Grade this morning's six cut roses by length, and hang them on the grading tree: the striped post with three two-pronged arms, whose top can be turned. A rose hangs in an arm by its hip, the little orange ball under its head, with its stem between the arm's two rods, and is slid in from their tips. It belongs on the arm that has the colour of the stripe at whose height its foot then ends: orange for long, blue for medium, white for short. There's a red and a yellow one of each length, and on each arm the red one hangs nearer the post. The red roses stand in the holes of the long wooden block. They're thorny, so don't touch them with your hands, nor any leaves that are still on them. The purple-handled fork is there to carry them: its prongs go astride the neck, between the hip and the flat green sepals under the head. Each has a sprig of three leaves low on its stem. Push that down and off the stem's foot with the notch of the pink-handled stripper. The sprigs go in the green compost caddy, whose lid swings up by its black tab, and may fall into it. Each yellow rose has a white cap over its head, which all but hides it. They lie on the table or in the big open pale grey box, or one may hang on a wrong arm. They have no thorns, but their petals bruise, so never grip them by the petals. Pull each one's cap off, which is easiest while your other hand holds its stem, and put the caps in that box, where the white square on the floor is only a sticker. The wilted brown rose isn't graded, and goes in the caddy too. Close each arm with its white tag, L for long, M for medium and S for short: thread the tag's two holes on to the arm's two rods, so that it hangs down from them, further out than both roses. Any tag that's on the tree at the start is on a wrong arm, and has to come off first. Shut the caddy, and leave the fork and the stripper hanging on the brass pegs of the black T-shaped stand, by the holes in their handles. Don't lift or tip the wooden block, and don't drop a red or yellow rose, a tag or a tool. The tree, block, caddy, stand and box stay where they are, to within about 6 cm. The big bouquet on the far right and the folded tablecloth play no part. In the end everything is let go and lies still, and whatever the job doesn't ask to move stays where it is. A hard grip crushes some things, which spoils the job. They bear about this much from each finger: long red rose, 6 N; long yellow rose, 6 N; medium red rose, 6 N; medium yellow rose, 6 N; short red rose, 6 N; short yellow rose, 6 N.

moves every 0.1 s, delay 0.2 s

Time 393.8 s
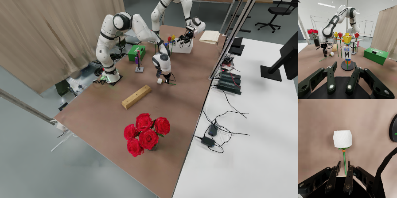C553 R542713465520596518526477594031e447576497 L578660572416527452450499587062e578581692

R509507500501500496500
R507503499501500496500
R506501498501500496500
R505500499501500496500
R504500499501500496500
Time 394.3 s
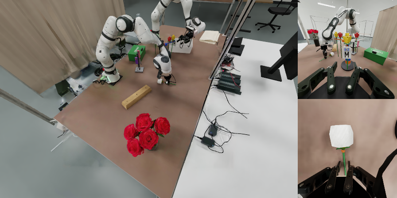C553 R544717466520596517526478594031e450580497 L578660572416527452450499587062e578581692

R504500500501500496500
R504500500501499496500
R504500500501499496500
R504500500501500496500
R504500500501500496500
R504500500501500496500
R504500500501500496500
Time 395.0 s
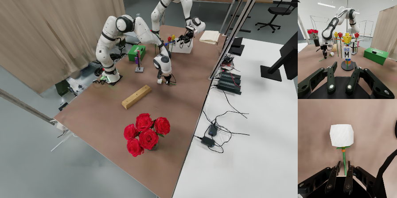C553 R544717466521596518526477594031e450580497 L578660572416527452450499587062e578581692

R504500500501500496500
R504500500501500496500
R502500499500500497500
hold
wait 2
R498500501
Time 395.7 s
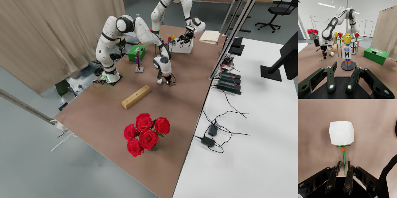C553 R546717465524596518525476594031e450580496 L578660572416527452450499587062e578581692

R498500501
R497500500
R497500500
R497500500
R497500500
R497500500
R497500500500500500470
R497500500500500500470
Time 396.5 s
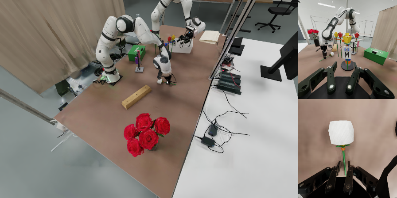C553 R546717466524595518525476594031e450580496 L578660572416527452450499587062e578581692

R497500501500500500471
R499499501500500500489
R500498502500500500494
R500498502500500500494
R500498502500500500494
